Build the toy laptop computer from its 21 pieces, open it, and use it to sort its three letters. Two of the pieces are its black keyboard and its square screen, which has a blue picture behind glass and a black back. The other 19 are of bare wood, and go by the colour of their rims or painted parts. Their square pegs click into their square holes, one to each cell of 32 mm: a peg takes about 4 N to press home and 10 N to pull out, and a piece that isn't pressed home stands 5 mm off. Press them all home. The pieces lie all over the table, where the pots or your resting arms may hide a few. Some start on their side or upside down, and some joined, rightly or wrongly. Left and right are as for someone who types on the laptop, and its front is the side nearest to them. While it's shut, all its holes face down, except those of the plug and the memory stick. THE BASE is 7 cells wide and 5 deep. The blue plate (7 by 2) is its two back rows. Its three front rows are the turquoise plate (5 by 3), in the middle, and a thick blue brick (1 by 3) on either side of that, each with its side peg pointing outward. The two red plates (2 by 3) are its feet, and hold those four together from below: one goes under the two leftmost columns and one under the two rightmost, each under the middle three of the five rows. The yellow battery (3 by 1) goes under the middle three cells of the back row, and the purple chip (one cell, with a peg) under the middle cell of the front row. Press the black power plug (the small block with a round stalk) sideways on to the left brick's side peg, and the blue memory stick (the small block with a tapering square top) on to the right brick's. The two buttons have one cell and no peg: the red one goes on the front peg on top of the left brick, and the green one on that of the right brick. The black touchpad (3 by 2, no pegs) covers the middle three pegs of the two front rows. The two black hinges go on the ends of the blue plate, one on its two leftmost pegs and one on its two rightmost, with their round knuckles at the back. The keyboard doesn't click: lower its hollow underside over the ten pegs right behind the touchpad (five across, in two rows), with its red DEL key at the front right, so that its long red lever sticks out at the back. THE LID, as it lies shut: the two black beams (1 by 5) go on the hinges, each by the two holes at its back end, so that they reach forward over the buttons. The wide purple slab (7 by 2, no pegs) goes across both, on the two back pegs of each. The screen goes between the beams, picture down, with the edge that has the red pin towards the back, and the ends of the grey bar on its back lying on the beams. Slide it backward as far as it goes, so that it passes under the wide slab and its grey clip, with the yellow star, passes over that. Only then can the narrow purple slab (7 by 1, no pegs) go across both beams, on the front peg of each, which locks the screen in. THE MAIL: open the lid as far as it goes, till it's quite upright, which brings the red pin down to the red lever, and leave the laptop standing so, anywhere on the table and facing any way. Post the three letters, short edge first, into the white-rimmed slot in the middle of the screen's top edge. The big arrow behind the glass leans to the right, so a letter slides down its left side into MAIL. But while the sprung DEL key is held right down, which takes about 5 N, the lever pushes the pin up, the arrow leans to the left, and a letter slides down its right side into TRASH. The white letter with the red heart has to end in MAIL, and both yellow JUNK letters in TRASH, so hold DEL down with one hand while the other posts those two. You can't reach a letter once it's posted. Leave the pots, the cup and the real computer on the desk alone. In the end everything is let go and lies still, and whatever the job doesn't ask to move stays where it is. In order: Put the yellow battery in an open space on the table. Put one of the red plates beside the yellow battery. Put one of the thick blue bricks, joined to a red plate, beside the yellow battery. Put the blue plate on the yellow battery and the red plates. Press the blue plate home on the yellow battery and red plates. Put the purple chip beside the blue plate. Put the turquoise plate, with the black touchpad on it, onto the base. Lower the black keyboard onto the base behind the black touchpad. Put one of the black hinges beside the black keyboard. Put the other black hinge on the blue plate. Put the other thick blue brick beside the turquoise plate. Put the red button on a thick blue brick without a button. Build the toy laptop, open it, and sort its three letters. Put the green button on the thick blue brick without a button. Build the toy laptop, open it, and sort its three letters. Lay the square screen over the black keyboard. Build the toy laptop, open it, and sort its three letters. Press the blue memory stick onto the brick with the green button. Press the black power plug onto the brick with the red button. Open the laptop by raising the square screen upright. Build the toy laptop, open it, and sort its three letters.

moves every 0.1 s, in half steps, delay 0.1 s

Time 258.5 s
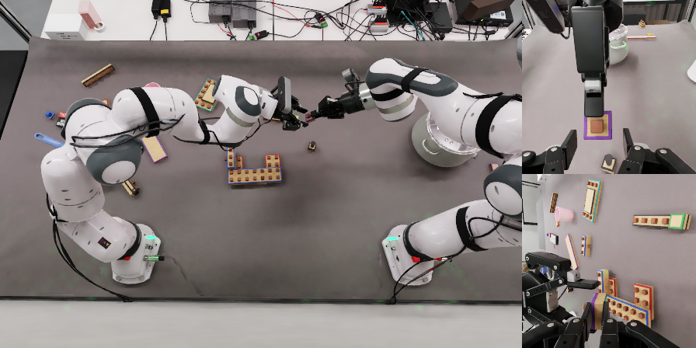C570 R542745393420561501561580499015e630641299 L539748392583556501500501400054e408657325

L512506504
L510504504
L508502506
L506500506
L506500506
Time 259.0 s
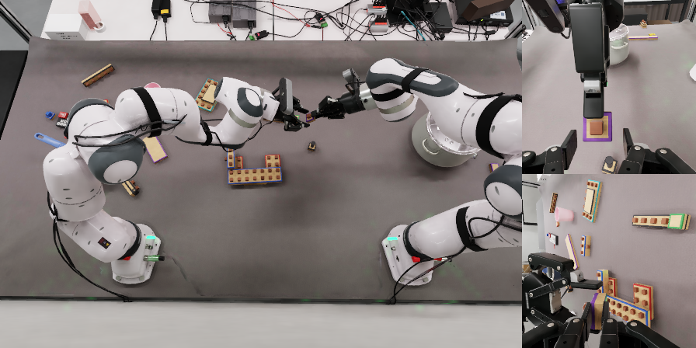C570 R542745393420561501561580499015e631641299 L540749392583556502501502400054e409658326

L506502506
L504502506
L504502506
L504502504
L504502504
L504502504
L504502504
L504502504
L504502504
L504500504
L502500504
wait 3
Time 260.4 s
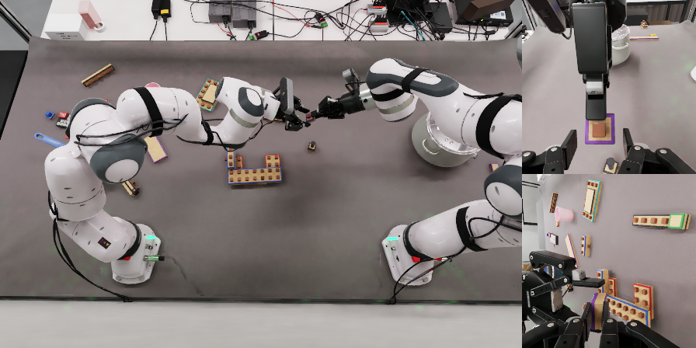C570 R542745393420561501561580499015e631641299 L540749392583556502501502400054e409658327

L498498500500502502460
L498498500500502502460
L498500500500502502460
L498500500500502502466
L498502500500502502469
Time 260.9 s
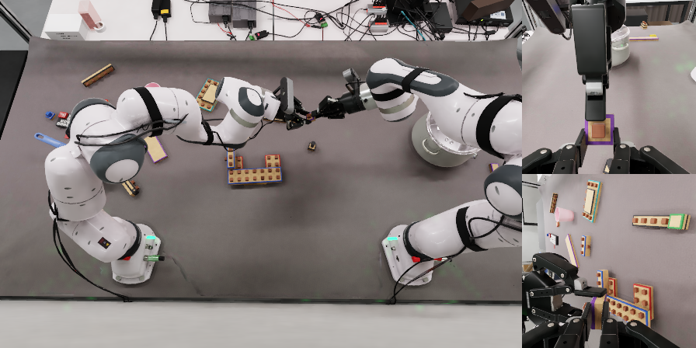C570 R542744393420560501560580499015e631641299 L541749392583555502501502400031e409658327

L498502500500502502469
L498502500500502502469
L498502500
L498502500
L498502500
L498502500
L498500500
L498500500
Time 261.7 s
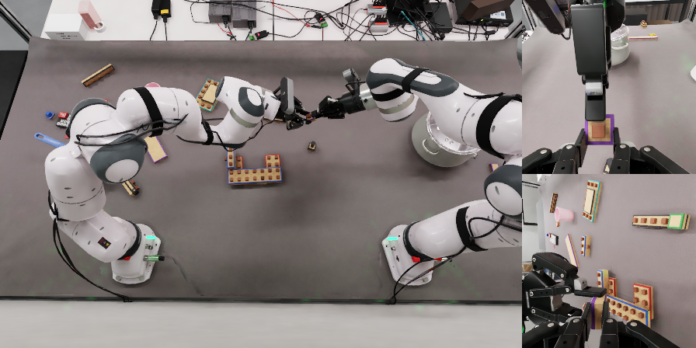C570 R542745393420560501560580499015e631641299 L541749392583556501500502400031e409658327

hold
hold
hold
hold
hold
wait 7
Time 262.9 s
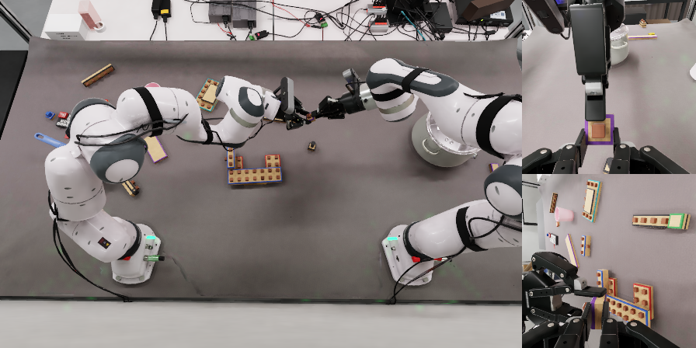C570 R542745393420560501560580499015e631641299 L540749392583556501500502400031e409658327

R498498500500500500519
R498498500500500500519
R498498500500500500519
R500500504502500498510
R506500510 L502498496
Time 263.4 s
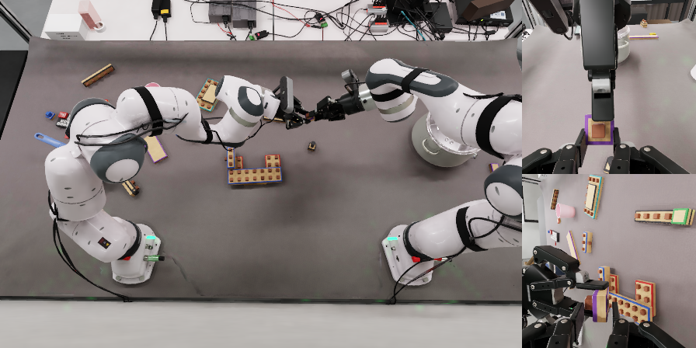C570 R541744391420560499560580500034e631641299 L540749393583556501500502400031e409658327

R508500512 L502498494
R508500512 L502498494
R508500512 L502498494
R508500512 L502498494
R508502512 L502498494
R508502512 L502498494
R518484512504504498500 L502498496
R530466514506504500500 L502500496
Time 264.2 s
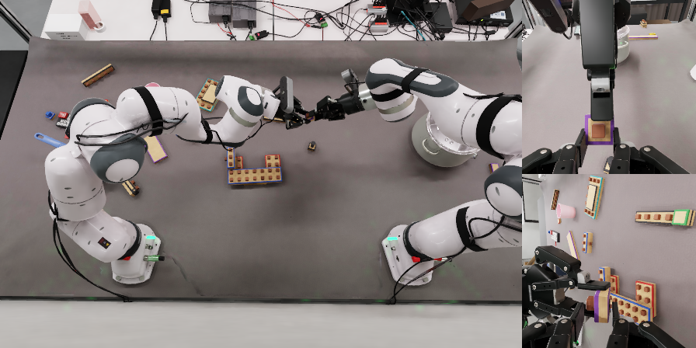C570 R541744392420560499560580500034e631641298 L540749393583556501500501400031e409658327

R546444516508506500500
R562428514510504500500
R554442506506504500500
R564448500502502494500 L480490488502500504490
R572456496500500486500 L460480480504500510490
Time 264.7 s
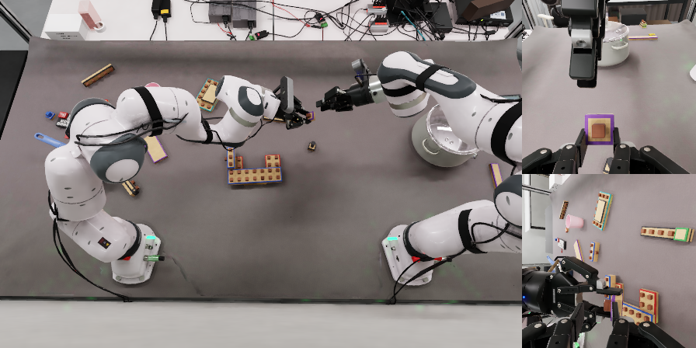C570 R547732396420559506559580504034e634640292 L540749392583556501500501400031e409658326

R562472494498498488500 L458478480504500510490
R570478496496500480500 L432488476500498520490
R578486498494500470500 L410504474498496528490
R564494500494500474500 L418508480498494524490
R560494502494502474500 L412520480498494528490
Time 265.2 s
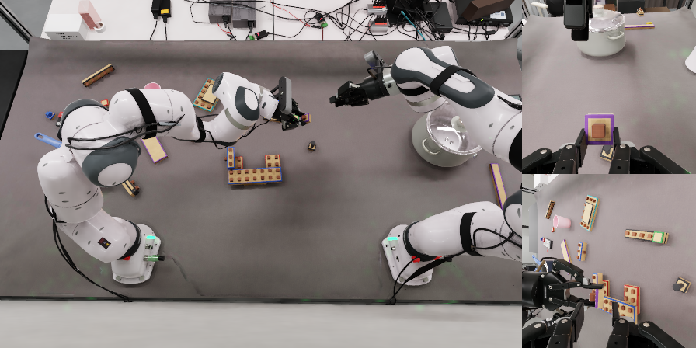C570 R559728396429570505570571503034e637640285 L533749390576564500499501400031e406655323

R560498504494502470500 L410530476496494530490
R560502504494500468500 L412534478496494532490
R558502506494500468500 L410540476496494532490
R558504504496500466500 L408542476496496532490
R560506504494502466500 L410544474496496530490
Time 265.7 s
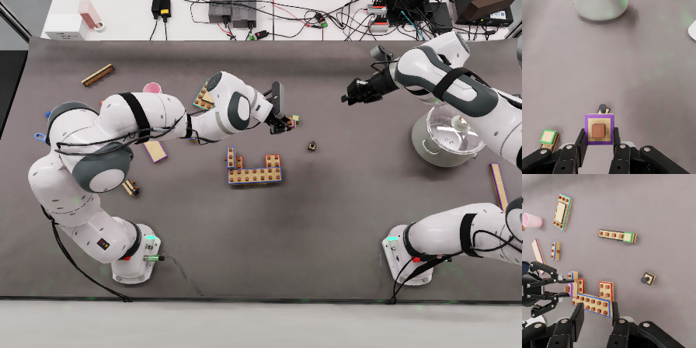C570 R569727397443582504582557502034e637640282 L520757388563578500501499400031e404652319

R560508502494502466500 L410548474496496530490
R560510502494502466500 L410550474496496528490
R562512502494502466500 L412552474496496528490
R546508502496502474500 L432534478498496520490
R546512500494500474500 L434536478498496520490
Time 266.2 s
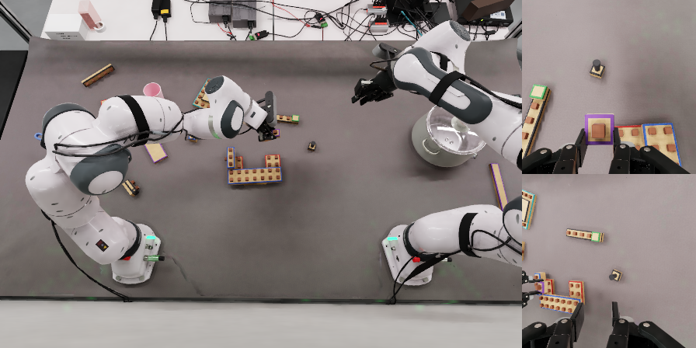C570 R578729397460592503592540501034e636640282 L506770385548588499503497400031e403651318

R550518498494500472500 L434540478498496520490
R558522496492500468500 L428550476498496522490
R548520498492502474500 L438542480498498518490
R550526498492502474500 L440550482498498518490
R554532500492500472500 L444558484498498518490
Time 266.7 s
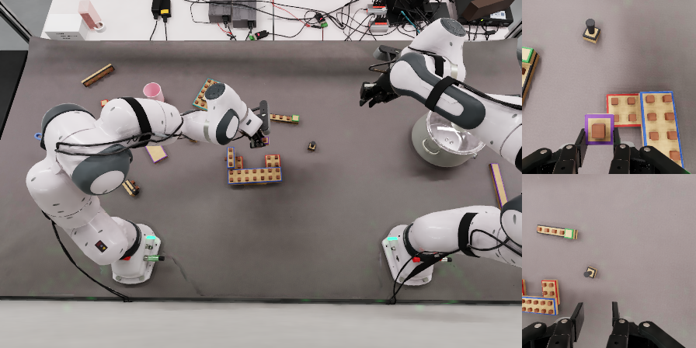C570 R586732396475597501597525500034e635640282 L496779382537593497504495400031e403651318

R560540498492500468500 L442570486498498520490
R550536500492500474500 L454562490500498516490
R544536504494500476500 L464564496502496514490
R540532506494502478500 L472562502504496512490
R538530506496502478500 L478558506506496510490
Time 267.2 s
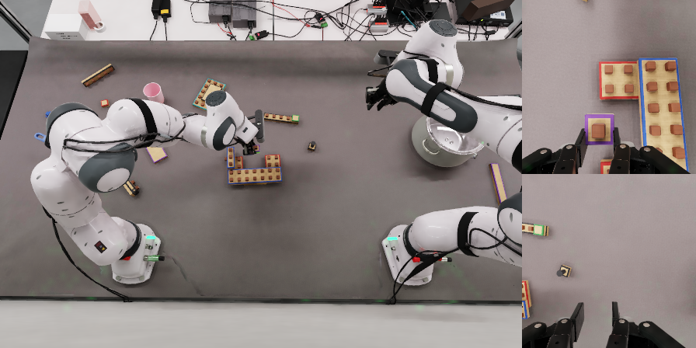C570 R594736395489599500599511500034e634640283 L487791379527596495505493400031e405653320

R534526506496502482500 L480552508506498508490
R526522504496500486500 L486538510506498506490
R522518506498500488500 L492530514508498502490
R520516508498500490500 L496524518508496500490
R518514508498500490500 L500522518508498500490
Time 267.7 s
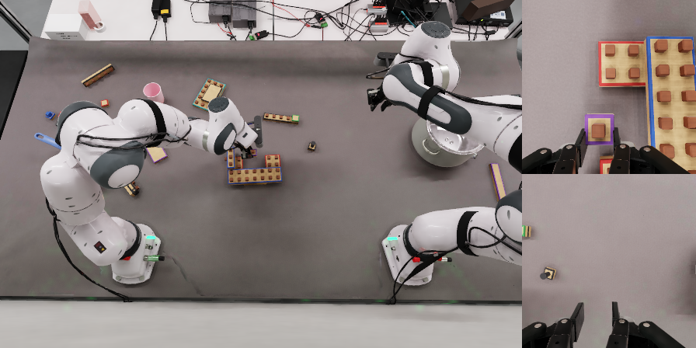C570 R598738396496600500600504500034e633640284 L485799380524597496506494400031e408655323

R516514508498500492500 L500522516508498500490
R514514510498502492500 L502518516508498500490
R514514508498502494500 L506514520510498498490
R512514508498502494500 L510512522510498496490
R510514508 L510508520510500496490
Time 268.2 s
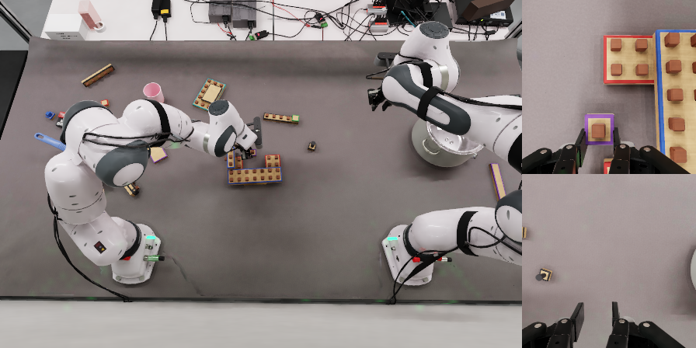C570 R598738396498600500600502499034e633640284 L484802381524597498507497400031e410657324

R510514508 L510504516508500496490
R510514508 L510502514506500496490
R510514508 L510500512506500496490
R508512508 L508500512506500496490
R504508506 L508500510506500496490
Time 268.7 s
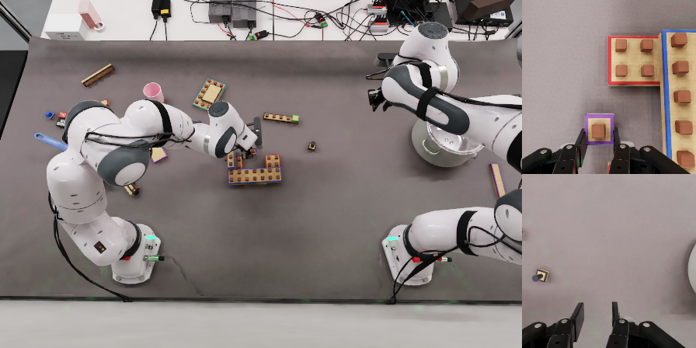C570 R600740396500600500600500499034e633640284 L485802382524597500507498400031e410657324

R500502506 L508500510
R498496506 L506500510
R496494506 L506502510
R496494506 L504502510
R498494504 L504502510
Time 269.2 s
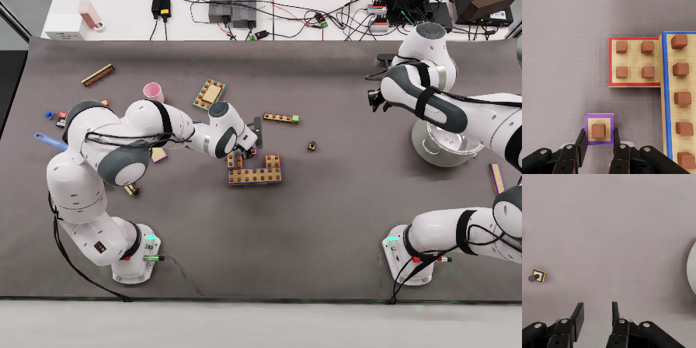C570 R600740396500600499600500499034e633640286 L485802382524597500507498400031e410658324

R498496502 L504502510
L506500510
L506500510
L504502506
L504502506
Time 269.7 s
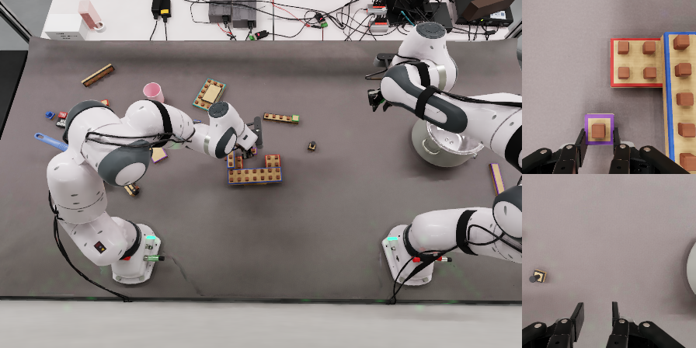C570 R600740397500600499600500499034e633640286 L485802383525597501507499400031e410658324

L504500504
L504500506
L504500506
L504500506
L504500506
L504500506
L502500504
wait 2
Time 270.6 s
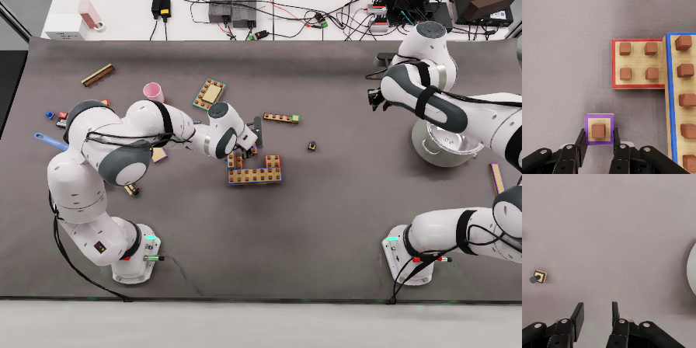C570 R600740397500600500600500499034e633640286 L485802383525597502507500400031e411658325

hold
hold
L500506500
L498512502
L496512502
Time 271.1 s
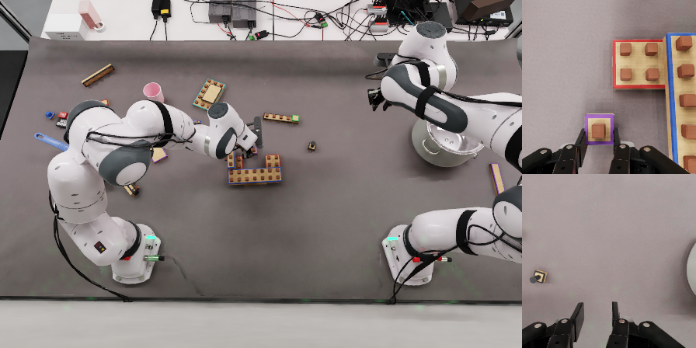C570 R600740397500600500600500499034e633640286 L486803383526597502507500400031e411658325

L496512502
L498510502
L500508502
L502508502
L502506502
